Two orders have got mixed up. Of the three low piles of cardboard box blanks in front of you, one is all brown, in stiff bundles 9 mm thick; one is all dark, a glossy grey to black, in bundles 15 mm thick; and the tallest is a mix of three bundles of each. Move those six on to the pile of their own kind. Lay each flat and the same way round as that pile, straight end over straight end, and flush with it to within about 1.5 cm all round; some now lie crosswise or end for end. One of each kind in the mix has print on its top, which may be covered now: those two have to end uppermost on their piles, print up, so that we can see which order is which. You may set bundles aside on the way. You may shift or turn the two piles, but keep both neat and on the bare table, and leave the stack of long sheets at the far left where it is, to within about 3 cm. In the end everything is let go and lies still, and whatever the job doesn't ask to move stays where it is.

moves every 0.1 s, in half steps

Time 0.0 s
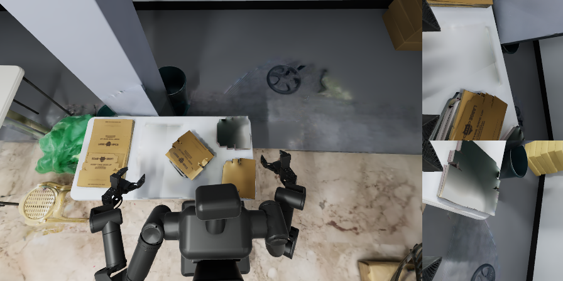C571 R593773335479558579596498527108e591762212 L399775305528557577594501465108e418731179

R486502512500494497460 L508504493500500500473
R472506524500486493460 L513506485497500500474
R460508538503480490460 L521510478494500501478
R451510543501476488460 L525512476494500501490
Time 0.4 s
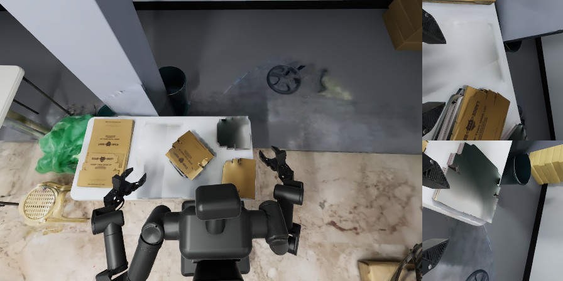C571 R587774340474559577593493537067e596761215 L402776302528558576594500465083e420730177

R445512544501474488460 L529514474493500500500
R444510546502474487460 L530514475490502500500
R444512543501474486460 L531514478490502500500
R442510542503472485465 L530514480490500500500
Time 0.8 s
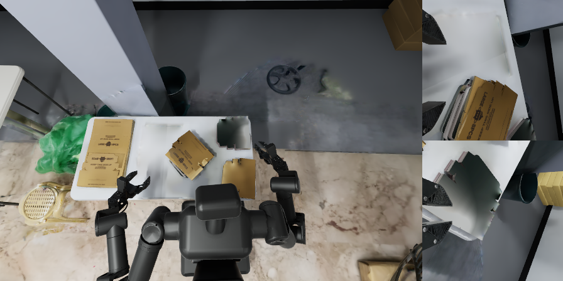C571 R576776349466561572583484553015e605759225 L408778298529563572593498465082e423726175

R441510541503472485478 L533514479490500500500
R440512538502474484492e544478562 L536512482488500499500e495474489
R438508537502472484500 L536514484487500501500e486474495
R437510536502470484500 L538514486484500501500
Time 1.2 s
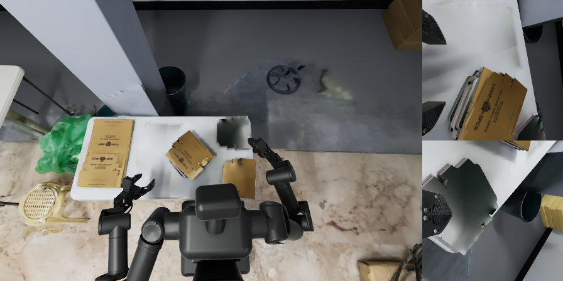C571 R564779356459564565569475568000e613755237 L414781294528569567594495466082e422723173

R436510533505470484500 L540514489484500501500
R436510530505472484500 L539512494486500502500
R434512526503472482500 L540510497484500501500
R431510527503470482500 L543510499484502501500
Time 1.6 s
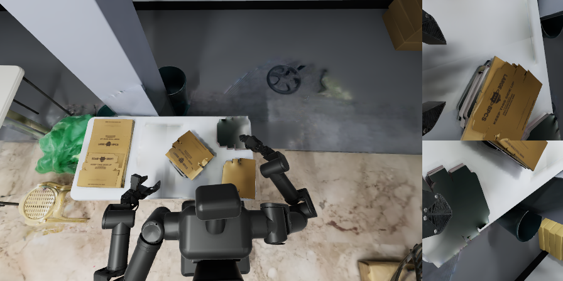C571 R550781362454567558551466579000e616751251 L421785292527577558594492468082e418725177

R432510525503470482500 L541506505486502502500e458524541
R434510523504470481500 L542508506483500503500e454536553
R431508519506470482500 L540508509482502504500
R431508517506470482500 L540506517485502504500
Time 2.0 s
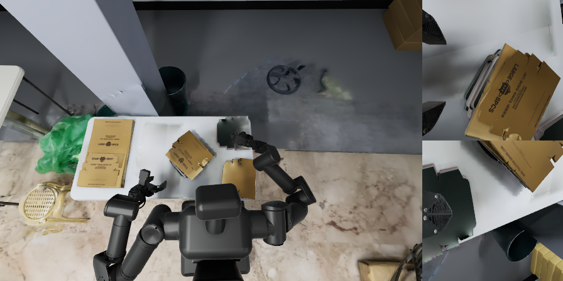C571 R537784366452572550528458586000e615747264 L430788291525585546595489470082e408732188

R432510512504468481500 L542504523486502505500
R427510511504468481500 L543502529485502504500e406480605
R429510510507470480500 L536510522478500506500e374412608
R428510507507470480500 L542516521471500509500e370382628
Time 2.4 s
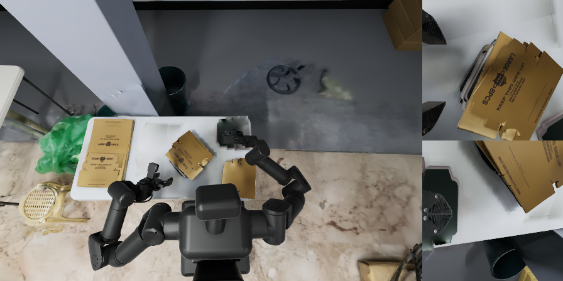C571 R523786367452577542502453588000e610744276 L438788297523589539595489469082e396731207

R429510503505468479500 L542526513466500510500e384372653
R428510500507468478500 L537530510466500510500e418372660
R434508499507470480500 L531524515473502510500
R439508495507472483500 L526518519480504510500
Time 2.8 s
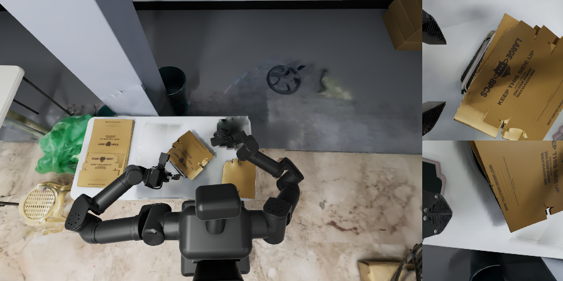C571 R509789367455582536476451584000e602742286 L447792301518596520595488472082e380705238

R446508496509474481500 L523516522480504510500
R447510491506474482500 L521516523480504510500
R465506494503484490500 L508512513489502509500
R474504496504488491500 L511510513490502507500
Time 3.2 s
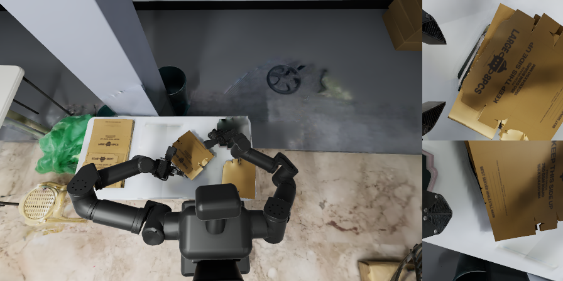C571 R501790366458585533461451578000e597740291 L450794304514599510595490472082e384684262

R473506493504486488500 L514508515488502506500
R469506492504484488500 L513506522491502506500
R477502498503490492500 L509506514493502502500
R482504497502492494500 L508506513495502504500
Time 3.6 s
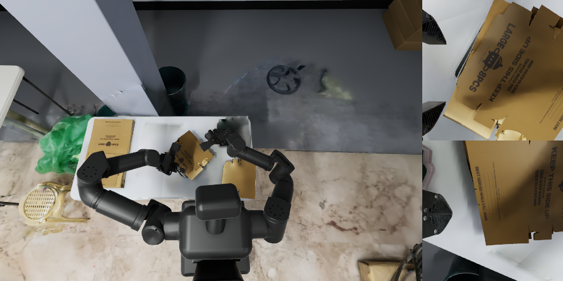C571 R496791364462587531450452572000e592738295 L453795307510599503595491471082e392679274

R486504495502492494500 L507504510495500504500
R488502496504494495500 L507504510496500502500
R490502497504494495500 L505504511496500502500
R491502496501494496500 L506502509
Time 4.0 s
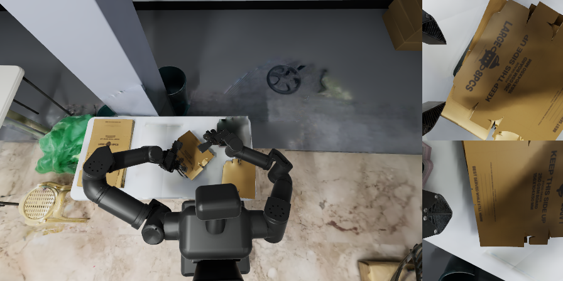C571 R493792363463588531445452569000e591738296 L454796309509600499595492471082e395678279

R492502497501496496500 L505502506496502502500
R491502499502496497500 L504502505
R491502496502496497500 L504502508
R496502499 L505502504
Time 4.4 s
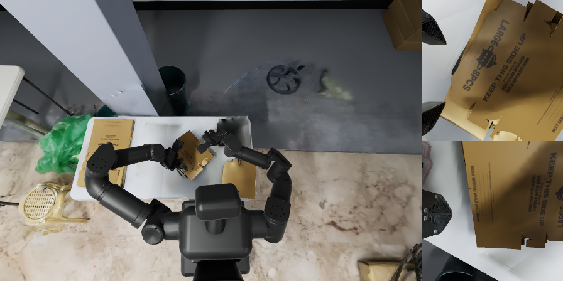C571 R492792363464588531443453567000e589738297 L455796310508600498595492471082e397677282

L502500501
hold
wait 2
R486518482496500502500 L519518514
R473536466495500504500 L536536526502500497500
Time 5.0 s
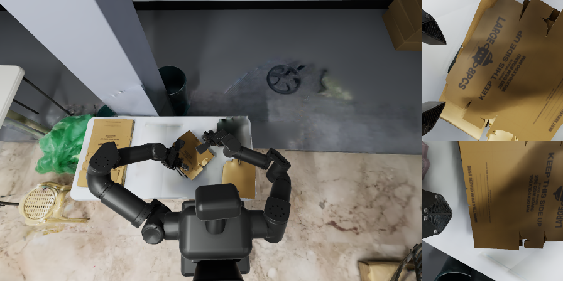C571 R490794361464588531443453567000e588738296 L457799312508600498595492471082e399678284

R468544459494500505500 L540540527504502495500
R474538464495500504500 L530534520
R485520479 L519520511
R494522491 L508522503
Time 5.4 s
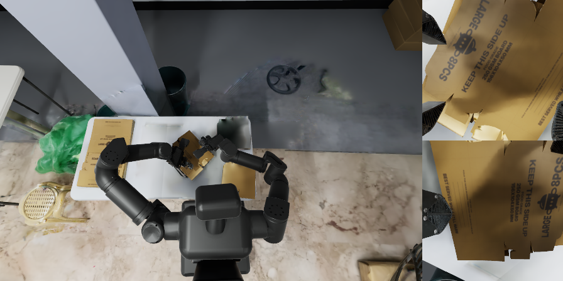C571 R486800356462588528444454568000e586742294 L463804316510599500595490470082e404682290

R498524499 L502526501
R501528498 L498526499
R501518498 L498516499
R500514500 L501514498
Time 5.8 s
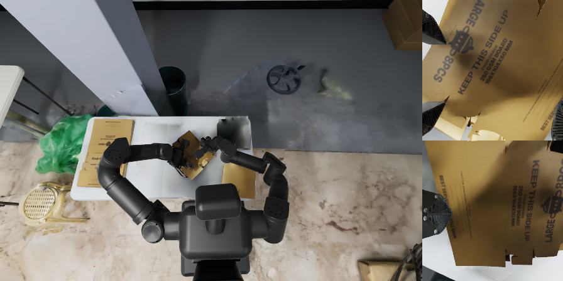C571 R486804356462588528444454568000e586743293 L463808316510599500595490470082e405684292

R498514499 L500514500
R500514497 L498514499
R500512497 L500512500
R500510500 L500512500
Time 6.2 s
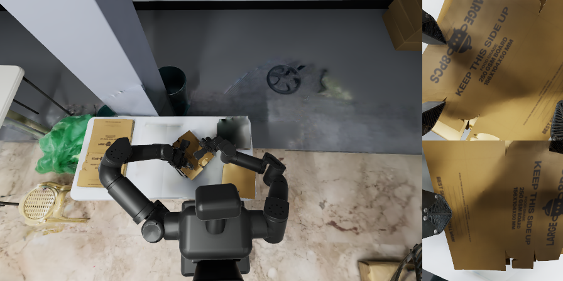C571 R486806356462588528444454568000e585744293 L463810316510599499595490470082e405685292

R500508500 L498508499
R500508500 L498508499
R498510499 L498512499
R498508499 L497512500
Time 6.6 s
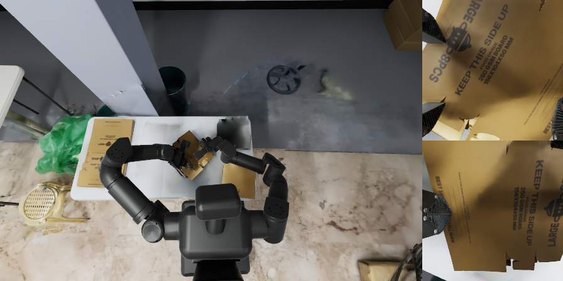C571 R486807356462588529444453568000e585744293 L463811316510599499595490470085e405686293

R500506497 L497510500
R502506497 L496508502
R502506497 L494508501
R502506497 L494508501
R502506497 L494508501502498501506
R502506497 L494508501
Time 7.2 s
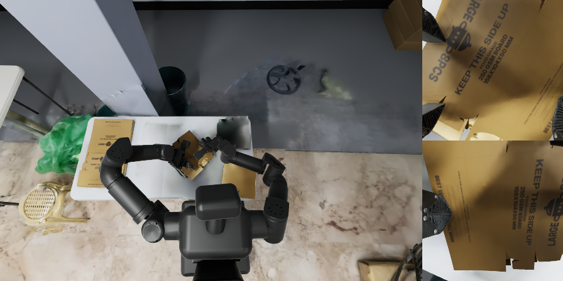C571 R485807356462588529444453568000e585744293 L463811316510599500595490470086e405686293

R502506497 L494508501
R502506497 L494508501
R502506497 L494508501
R502506497 L494508501
R502506497 L494508501
R502506497 L494508501
R502496497 L494498501
R502488497 L494488501
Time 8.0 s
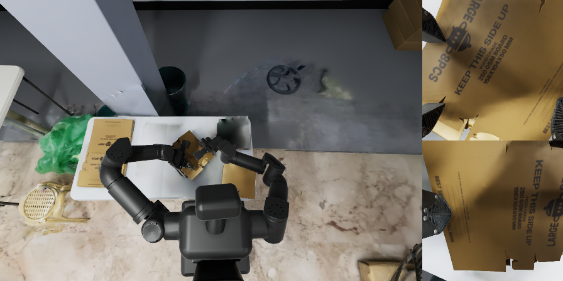C571 R486807356462588528444454568000e585744293 L463811316510599500595490470085e405686292

R519488514 L477488483
R536488536 L465492467
R539496541505502496500 L464504464495500504500
R528502530506502495500 L474510474494500505514
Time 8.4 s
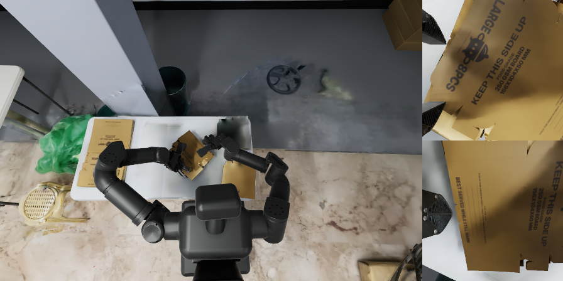C571 R491807360463588529443454568000e588743293 L458810311509600498595491471083e401685288

R509506511 L487512491
R504510508 L495516496499500502496
R496506499500500503500 L503514502501502498490
R490504493 L508508506502502497489
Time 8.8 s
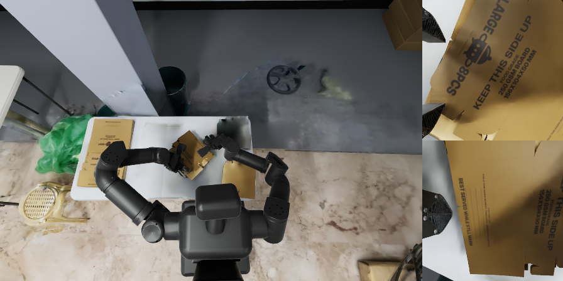C571 R492809361464588530443454568000e588743293 L457812310509600498595491470084e401686289

R487502491498500503500 L510504510
R486498492496500505500 L511504513504500498500
R486498492496498505500 L511500513
R487496491 L509498511504500498500
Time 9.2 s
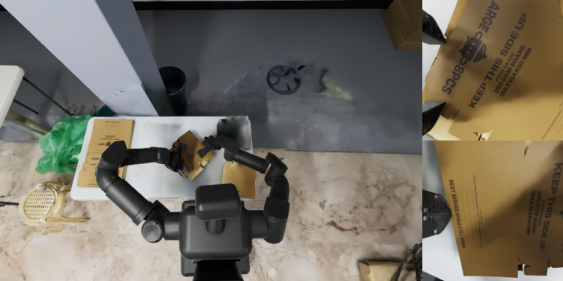C571 R490809359462588528443454568000e587744293 L458813312510600499595491470082e401687289

R480496483498496503500 L511494515505500496500
R472496477496494505500 L515492521506500495500
R470496476496494505500 L516492522505500496500
R472494474496494505500 L515492523507500498500
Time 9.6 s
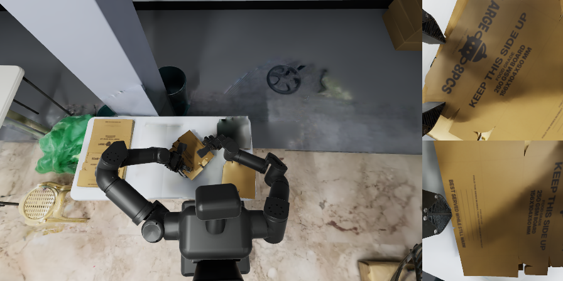C571 R490809360462588528444454569000e587744293 L458813312510599500595490470083e401687289

R472488474498492503500 L513486522507500498500
R470482476499492504500 L513478522505500496500
R471474479499494504500 L515472523505500496500
R473470480499494504500 L514468525508500496500
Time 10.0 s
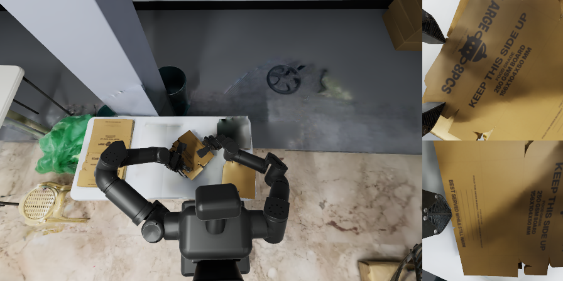C571 R490808359462588528444454569000e587743293 L458811312510599499595490470083e401686288

R476466482499494504500 L513468522507500498500
R477466483499494504500 L510468520505500496500
R477476483499494504500 L512476521505500496500
R477484483498494503500 L513484519505500496500
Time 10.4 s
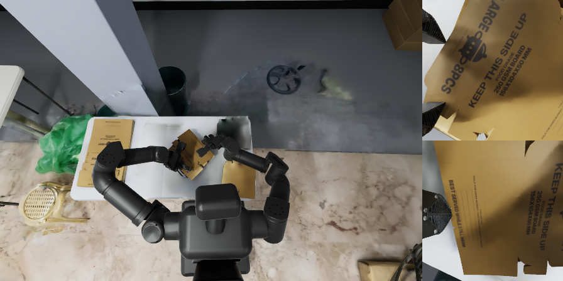C571 R490804359462588528443454568000e588742293 L458808312510599499595490470083e400684287

R479490482498494503500 L514488518
R477490483498496503500 L511490518
R476492482498496503500 L511490518
R476492482499494504500 L511490518
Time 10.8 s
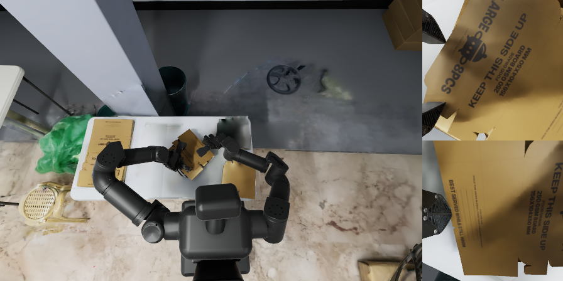C571 R490804359462588528444454569000e588742293 L458807312510599499595490470083e400684287

R476492482499494504500 L511490518
R477492481499494504500 L511490518
R477492481498494503500 L511490518507500498500
R477492481498494503500 L511490518507500498500
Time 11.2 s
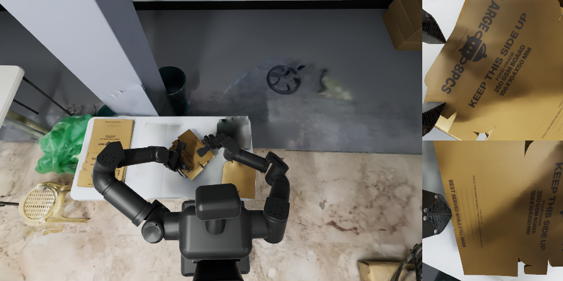C571 R490804359462588528444454569000e588742293 L458807312510599500595490470083e400684287

R476492482498494503500 L511490518
R476492482499494504500 L510492520
R476492482499494504500 L510492520
R486492485498496506500 L520490530507502498500
R495492486496498505500 L529490538508504496500
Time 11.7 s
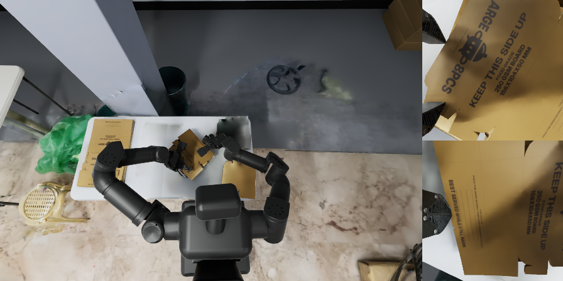C571 R492804360462588529444454569000e589742293 L459807313510599500595490469083e401684288

R518492496496502505500 L547490554510508493500
R532492504498506503500 L557490564514512491500
R524494500498504503500 L552488558513510492500
R523492499498504506500 L553488556511508491500
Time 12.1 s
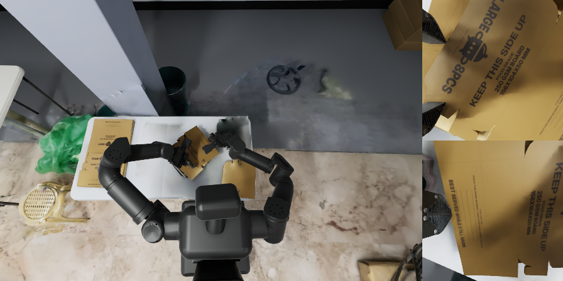C571 R502804365465588531449454573000e594742291 L467807320514599504592489463083e406684293

R531492505498506506500 L561488562513512489500
R537494507496508505500 L563488566514512491500
R534492508496508505500 L564488564513512489500
R535492510499508504500 L569488565511514488500
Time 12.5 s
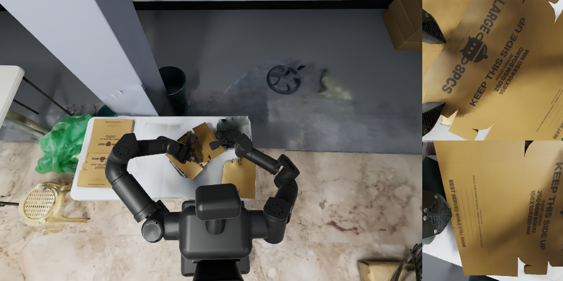C571 R513804369468588534456454577000e599741289 L474807328518598507589487455083e411685297

R533492509499506504500 L569486565513514489500
R533492509498506506500 L570486563513512489500
R533492512498508506500 L574484564511512488500
R533496512498508506500 L573484563511514488500
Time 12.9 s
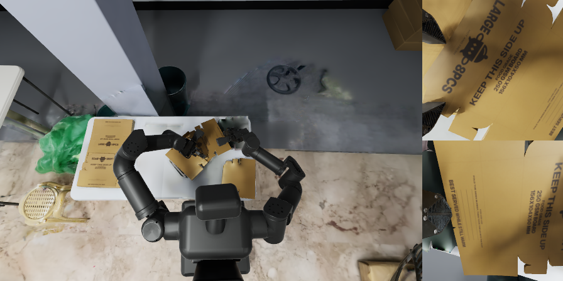C571 R528803376471588538465454581000e605739286 L485807339523597510583486446083e420686303

R533496512498508506500 L576484563511514485500
R533496512498508506500 L578484562511514485500
R529494514499506504500 L577484561511514485500
R529494514499506504500 L579484558509514487500
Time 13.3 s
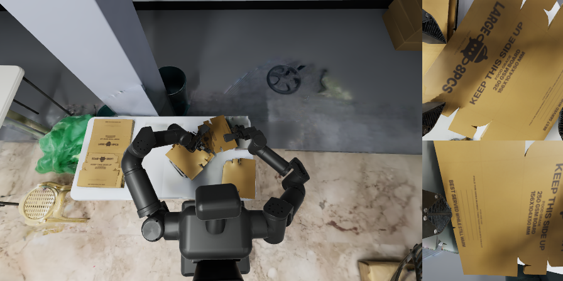C571 R542804381475588541473454584000e609738285 L495807349530595512577484438083e428689306

R530492517498508506500 L581484559508514486500
R527494517498508506500 L580484556508514486500
R524496518500506507500 L580486556509512484500
R526498519501506506500 L583490553509514484500e545534513
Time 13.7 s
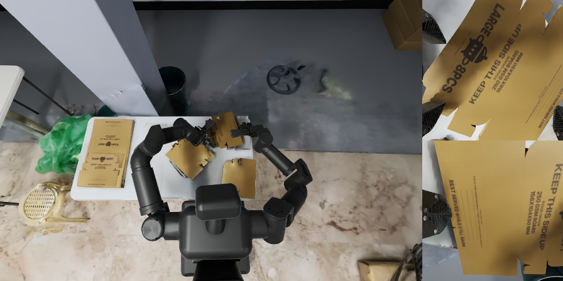C571 R555804387479588543481454587000e611736284 L505808360537592513570482430083e437692309

R519498514499506504500 L580488546508512486500
R507506510498504506500 L571498535504510488500
R500516510500502507500 L568508530504510488500
R482526504500498507500 L553520516503506490500e526544502
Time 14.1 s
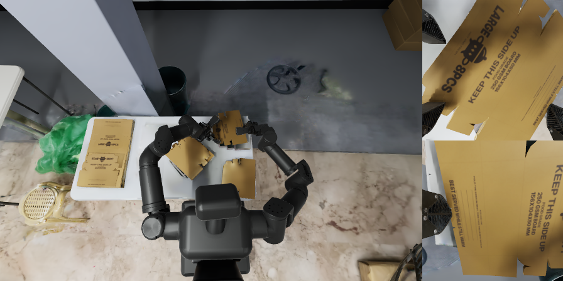C571 R564807390483588544487454588000e611736283 L513810368541590514565482426083e445699311

R464532496500496507500 L538528503501504491500e511546498
R455534494500494507500 L531530495499502492500
R456538493499492504500 L532528496500502493500
R465526494499494504500 L530520497502502494500
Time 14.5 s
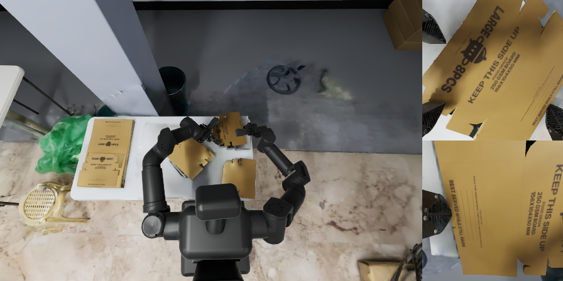C571 R565815390483588544488454588000e609739283 L513818368542590514565481426083e446706310

R469516495499494504500 L522514494
R476504500502496504500 L515506496500502497500
R484500501500498503500 L508504496e495518496
R493496500500498500500 L501500496499500502500e491516496
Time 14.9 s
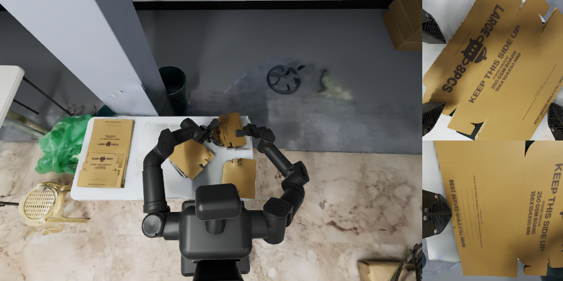C571 R564817390483588544488454588000e608739283 L513821367542590513564481426083e446709310

R502494501501500498500 L497498498
R508486503 L491490499500500503500
R514478505501500496500 L485484497499500504500
R517452507502500494500 L485458497498502506500
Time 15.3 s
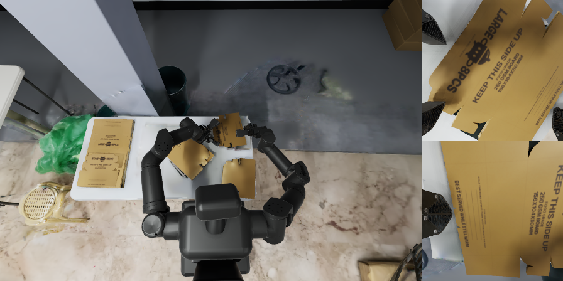C571 R566815390485589544486454588000e609738283 L511818366539591512565482426082e444708310

R516430509504500495500 L486436499
R509448509 L494452505e480478500
R504476508 L498482503e490500497
R499494502 L504502495
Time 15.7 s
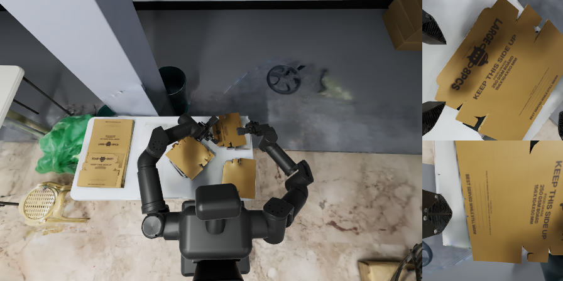C571 R567808391486588545486453587000e612736283 L509811367539591512565483426082e441703310

R500494503 L502502497
R500494503
R500496503
R500496503
R500496503
hold
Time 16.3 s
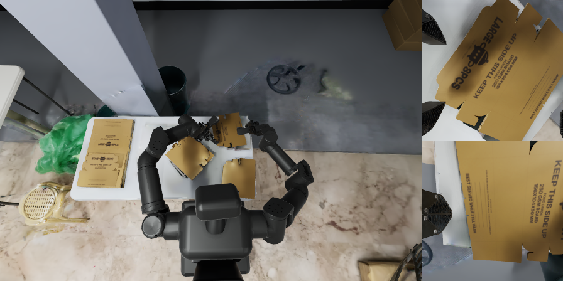C571 R567807391486588545486453587000e612736283 L510811367539591512565483426082e441704310

hold
hold
hold
R491498489502496511540 L484494495504502501460
R482496477505494524540 L468486494509504501460
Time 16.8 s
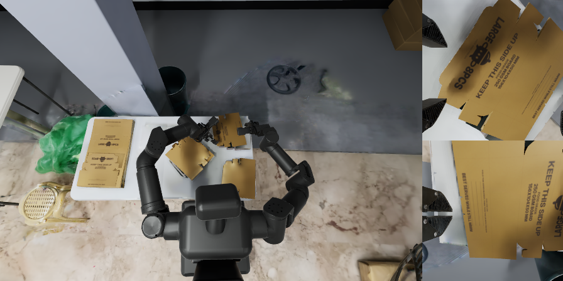C571 R566806390480587546487451586016e613736281 L508811366538591513564484425065e438703309

R483500465505496531540 L455478497512508501460
R481504459504494535540 L454478496513510502460
R479504457503496537540 L450482493512510501460
R482504457503498537534 L449484492512512501467
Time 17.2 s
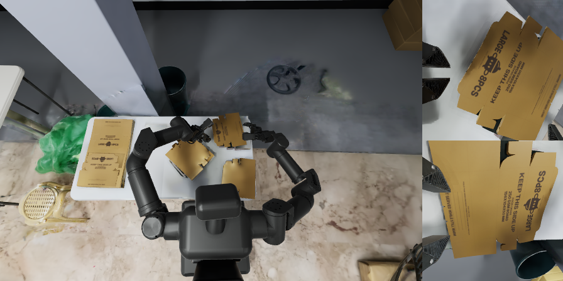C571 R560805383457576548497446584068e619737272 L498807365538590519558492419009e427699306

R476504455500500537520 L446484493512512501483
R478506452498502536509 L449484492512514501500
R475504452497504538500 L448484494510516503500
R475506450495506538500 L448484494510516503500
